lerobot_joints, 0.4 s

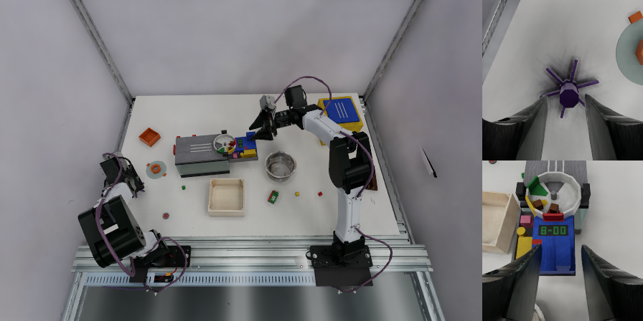R joints 17 121 95 -23 -72 -48, 413 -12 176, -10 97 -24, 99 10 1, 43. L joints 29 76 29 -3 -1 0, 258 453 41, 56 32 -77, 50 -87 0, 39. Camera -177 15 966, 51 2 -86, 0 -100 -2
{"right_j1.pos": 17.5, "right_j2.pos": 121.4, "right_j3.pos": 95.1, "right_j4.pos": -23.4, "right_j5.pos": -71.7, "right_j6.pos": -48.2, "right_grip.pos": 50, "left_j1.pos": 28.8, "left_j2.pos": 76.0, "left_j3.pos": 29.0, "left_j4.pos": -3.3, "left_j5.pos": -1.3, "left_j6.pos": -0.2, "left_grip.pos": 46}

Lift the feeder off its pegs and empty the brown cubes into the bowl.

{"right_j1.pos": 18.7, "right_j2.pos": 123.4, "right_j3.pos": 94.2, "right_j4.pos": -19.6, "right_j5.pos": -70.4, "right_j6.pos": -47.6, "right_grip.pos": 50, "left_j1.pos": 28.7, "left_j2.pos": 75.8, "left_j3.pos": 29.7, "left_j4.pos": -3.1, "left_j5.pos": -1.0, "left_j6.pos": -0.2, "left_grip.pos": 47}
